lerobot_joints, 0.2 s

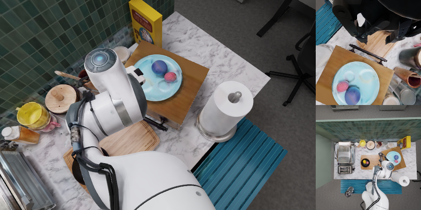R joints -18 -9 -1 -133 -1 125 31, 461 -165 234, 2 -1 -100, 76 66 1, 73. Camera 207 -92 938, 26 -24 -94, -71 -70 -1
{"j1.pos": -18.5, "j2.pos": -9.4, "j3.pos": -1.5, "j4.pos": -132.6, "j5.pos": -1.4, "j6.pos": 124.5, "j7.pos": 31.1, "grip.pos": 85}

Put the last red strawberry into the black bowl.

{"j1.pos": -19.6, "j2.pos": -4.9, "j3.pos": -5.3, "j4.pos": -127.8, "j5.pos": -1.2, "j6.pos": 123.4, "j7.pos": 11.7, "grip.pos": 85}
